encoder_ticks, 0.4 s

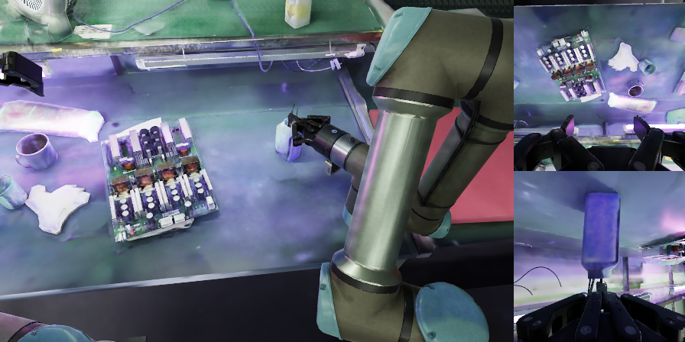R joints 68 -49 142 -253 -38 -15, 544 -153 143, 83 52 -21, -53 85 1, 1. L joints 72 -128 112 -104 -83 -14, 372 356 430, 50 -2 -87, 4 100 -1, 87. Camera -115 14 807, 60 -7 -80, -11 -99 0
2826,1491,3659,-836,1610,1881,1,2863,597,3327,863,1106,1888,87

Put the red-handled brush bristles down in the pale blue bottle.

2809,1488,3675,-842,1625,1871,16,2863,597,3327,863,1106,1888,88
